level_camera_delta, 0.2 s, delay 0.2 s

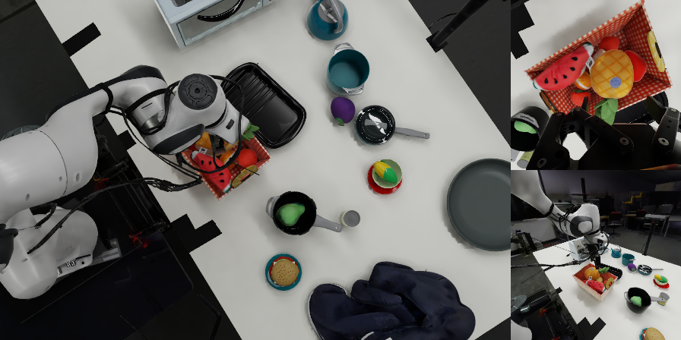R -98 1202 240, 1 100 1, -18 -1 98, 88. Camera 1375, 0 99 11, 100 0 0

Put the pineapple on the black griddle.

R498551500499497501499
